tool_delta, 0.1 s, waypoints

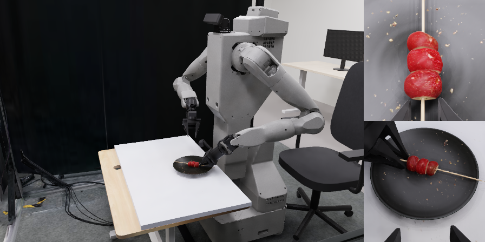R 57 647 1542, 1 62 -79, -100 -1 -2, 41. L 103 753 1389, -68 71 19, 28 1 96, 23. Camera 780, 0 34 94, 100 0 0

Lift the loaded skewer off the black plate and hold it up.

R500500501500501500501 L505498482500501501501
